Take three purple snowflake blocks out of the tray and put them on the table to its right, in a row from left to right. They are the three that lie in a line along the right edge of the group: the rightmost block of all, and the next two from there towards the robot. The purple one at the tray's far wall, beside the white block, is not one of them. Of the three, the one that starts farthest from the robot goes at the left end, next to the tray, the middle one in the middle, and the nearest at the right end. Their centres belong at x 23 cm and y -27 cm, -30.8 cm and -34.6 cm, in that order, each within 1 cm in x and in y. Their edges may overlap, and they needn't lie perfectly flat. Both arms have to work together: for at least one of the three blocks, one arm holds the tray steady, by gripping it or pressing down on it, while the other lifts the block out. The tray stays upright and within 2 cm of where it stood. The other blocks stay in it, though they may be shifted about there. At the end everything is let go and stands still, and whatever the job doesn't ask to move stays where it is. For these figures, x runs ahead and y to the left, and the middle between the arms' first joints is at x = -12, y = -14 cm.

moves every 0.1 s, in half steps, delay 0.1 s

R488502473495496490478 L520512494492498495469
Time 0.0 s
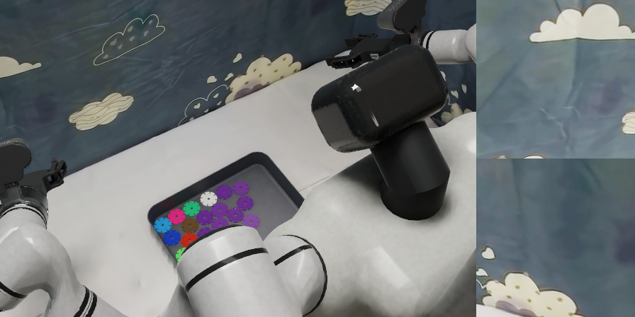C555 R551722472438558553564499577062e610684377 L421695382475558577595497532062e476683303

R478502444491492483478 L541524489481496487469
R473504436490488481485e518494503 L547524488479498488479
R477508438490490481500e525490512 L543524487479498490495e480492498
R483508439490490479500 L543526487479496488500e478490498
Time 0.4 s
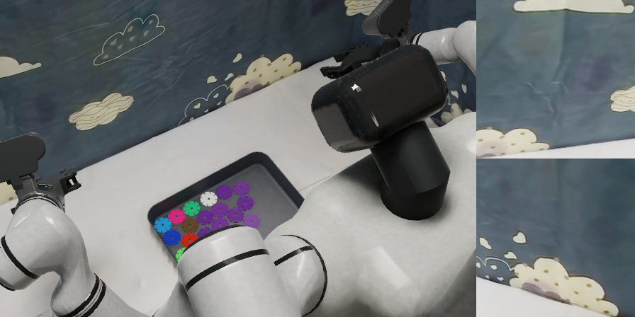C555 R545722462441567545560498580040e611684377 L429700380479569569593493535032e474683305

R481508439490488479500 L539526483477496490500
R475506438490488479500 L541524485477498490500
R473508436490488479500e499492538 L545524486479498488500
R471508438490488481500e499490544 L541524489479496490500e474486502
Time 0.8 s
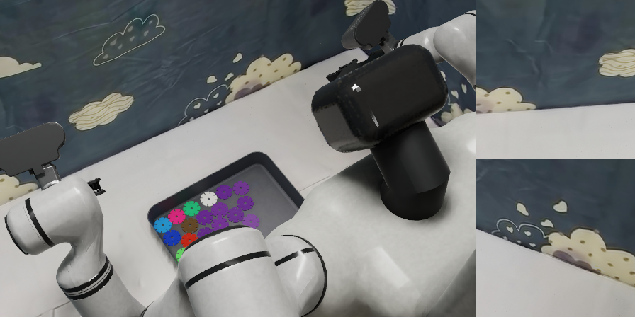C555 R541724448449579535553496585040e611683382 L438706377484581557591490539031e471681307

R479510441492488479500 L543526489479496490500e470484498
R475510440492488479500 L539526483479498490500
R469510438490488481500 L539526485479498488500
R469510438490488481500e464488549 L541526489479498488500
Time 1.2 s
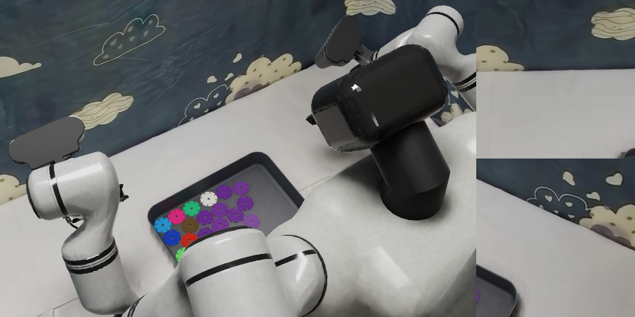C555 R537727435460588526546495589040e606682390 L447711374490589544589488544031e466678309

R471512434490488481500e462484551 L547528490479498488500e479484514
R475512442492488481500 L545528488479496488500e476482506
R473516442490488481500 L535526485479498488500
R469516438488488481500e442484535 L539528487479498488500
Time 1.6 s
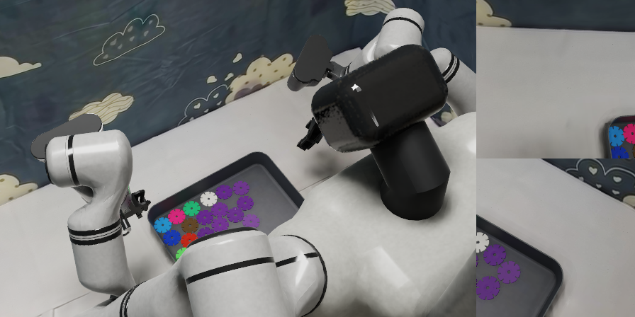C555 R532730422471594516539496592040e598680397 L456717372498596529586487549031e464676313

R471514442491490483500e451478536 L541526491481498487500
R483506467495490488500 L528516496489498493500e482488501
R488506473495492492500 L522514496492498495500e475484492
R488510469495494492500 L513514493492498495500
